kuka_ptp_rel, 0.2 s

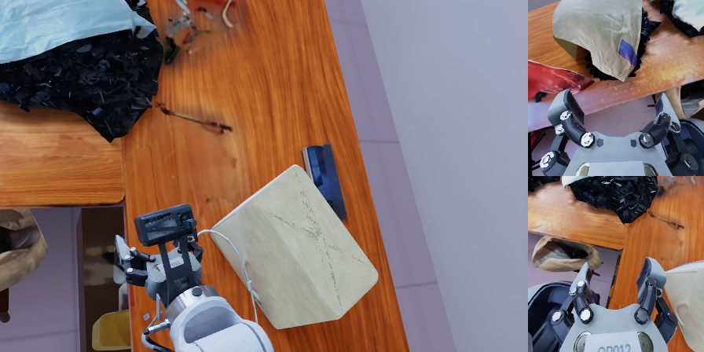R joints -124 -82 130 -134 -51 -33 56, 330 -352 166, 82 20 -54, 23 -97 -2, 83. L joints 100 -72 -110 -118 57 -24 -62, 454 352 222, 79 -20 -58, -27 -96 -4, 126. Camera 152 -203 869, 32 -43 -84, -16 -90 40

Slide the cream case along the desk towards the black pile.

R: PTP_REL {A1 -3.75, A2 -4.17, A3 3.57, A4 0.53, A5 -2.01, A6 -4.19, A7 -6.97}
R: GRIP(68.5)
